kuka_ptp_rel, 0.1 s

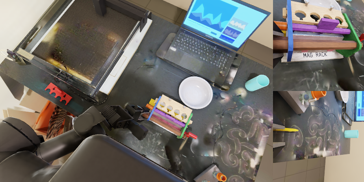R joints 19 -71 90 -69 -81 -80 1, 122 -513 71, 85 14 -51, 16 -99 0, 25. L joints 25 22 -30 -124 -61 19 -47, 284 40 93, 45 -47 -76, -86 0 -51, 31. Camera 166 16 899, 24 13 -96, 49 -87 0

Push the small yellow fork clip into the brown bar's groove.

R: PTP_REL {A1 0.03, A2 1.16, A3 -0.17, A4 1.25, A5 -0.31, A6 0.09, A7 0.32}
R: GRIP(24.0)
L: GRIP(0.0)
